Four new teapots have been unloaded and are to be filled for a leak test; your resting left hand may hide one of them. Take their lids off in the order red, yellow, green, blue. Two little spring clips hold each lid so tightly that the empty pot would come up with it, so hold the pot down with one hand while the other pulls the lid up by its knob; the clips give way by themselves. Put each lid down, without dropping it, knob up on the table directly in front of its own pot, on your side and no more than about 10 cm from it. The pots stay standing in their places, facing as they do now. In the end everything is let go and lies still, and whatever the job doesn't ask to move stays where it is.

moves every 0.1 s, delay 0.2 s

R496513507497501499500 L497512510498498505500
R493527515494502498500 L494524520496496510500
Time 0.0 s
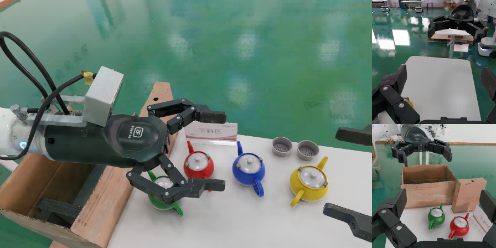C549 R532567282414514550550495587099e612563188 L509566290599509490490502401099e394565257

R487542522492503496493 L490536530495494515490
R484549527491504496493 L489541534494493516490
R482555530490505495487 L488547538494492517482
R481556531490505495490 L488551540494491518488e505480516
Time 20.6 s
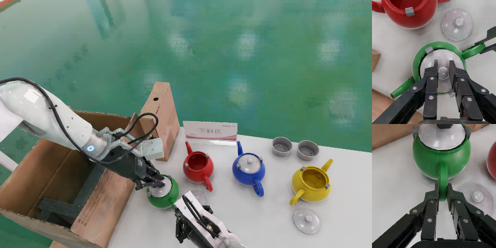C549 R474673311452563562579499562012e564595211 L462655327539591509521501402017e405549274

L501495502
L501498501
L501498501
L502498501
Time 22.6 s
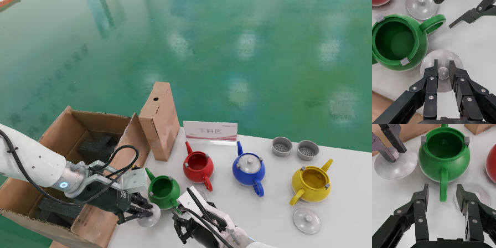C549 R476666308448565555575503566040e572589217 L453664305541591508520500402017e389550259

R506499505498500501500 L502527495
R503501502e505489510 L501515498
R503499504e505489510 L501510498
R503499504 L502505499500500500524
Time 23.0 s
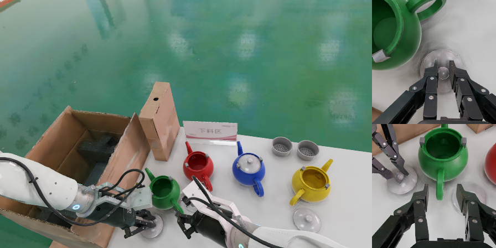C549 R478665309447567552573507568040e576583223 L453676304540591509521501402017e390555258

R503500503 L502503499500500500524
R502500502 L501502498500501500520
R502500502 L500502497500501500506
R502500502 L500502498
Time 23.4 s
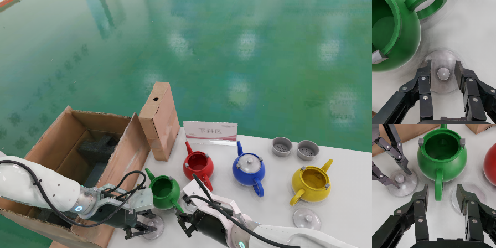C549 R478665309447567552573506568040e577580225 L453677304540591510521501402036e390556258

R501501501
hold
hold
hold
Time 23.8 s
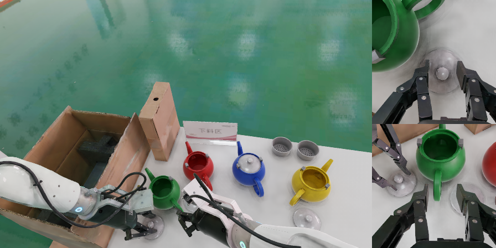C549 R478665310447567552573506568040e578580225 L453677304540591510520501402039e390556258

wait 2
R512497504498501499500e507489507 L500490500
R523493508496502499500e514481510 L500480500
R533488513496503499500 L509469501499500498500
R535490511495504499500 L519464500497501497500
R539491511495506498500 L534462507497500495500
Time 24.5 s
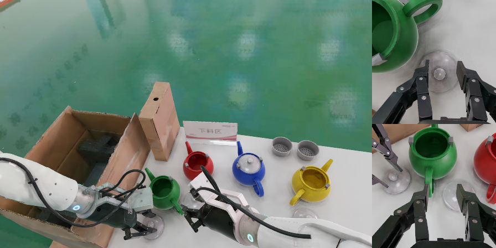C549 R486662312448569550575508566040e581575228 L455671303541591508520500402039e390554259

R539491511496506498500 L544464514498500494500
R538492510496506498507 L553470522499500493500
R539492510496507498507 L557474529500498493500
R540495509496507497507 L559480533501497493500
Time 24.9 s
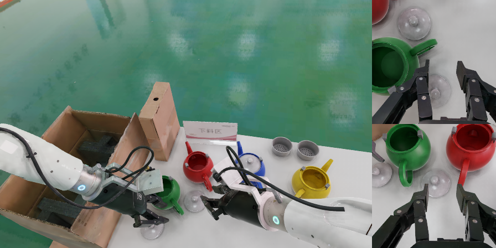C549 R501659316454574550580510559042e588567229 L470657308548588505521495402039e395552264

R539497508497507497500 L559484535501498493500
R537498507497508497500e508496496 L559488536502497494500
R537500507497508497500 L561489535503497494500
R532502506498508497500 L560493536504496494500
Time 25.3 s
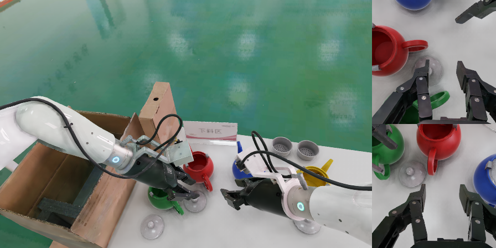C549 R517658319463578550586509550049e592563229 L494651321556583509525493403039e409555273

R532503506498508497500 L560495537504496494500
R528502507499507497500 L559496533504496494500
R527502507499508498500 L557496530504496495500
R524503506499507497500 L547498524503496495500
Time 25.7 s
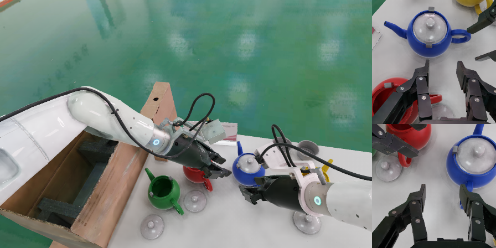C549 R529660321471581551592508539049e593562227 L517650336562577517531496405039e425558279

R521503505499507497500 L540498520503497496500
R510501503500504498500 L522500510501498498500
R501499502 L509500501
R497500500
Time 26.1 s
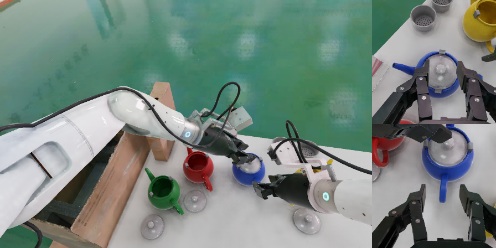C549 R538661323479582553595505530049e594562227 L532650343565573522535497406039e437561281

hold
hold
hold
hold
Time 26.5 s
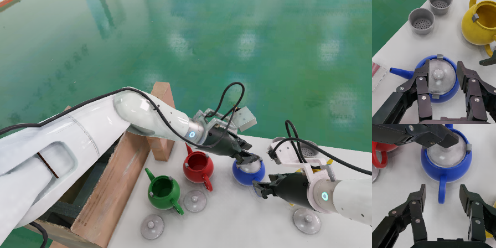C549 R537661323479582553595505531049e594562227 L532650343565573522535497406039e439561281

hold
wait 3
R501505501501501500500 L501504501501500499500
R501510503502502499500 L501510502
R499516504504502498500 L500517500501499500500
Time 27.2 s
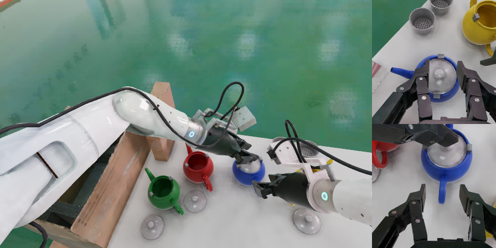C549 R537661323479582553595505530049e593563227 L532649343565573523535498406039e439561281

R497517506505502498500 L503518498501498500500
R497518504504502498500 L503518497
R497515506504502498500 L501519497501499500500
R498511505503501499500 L501513499
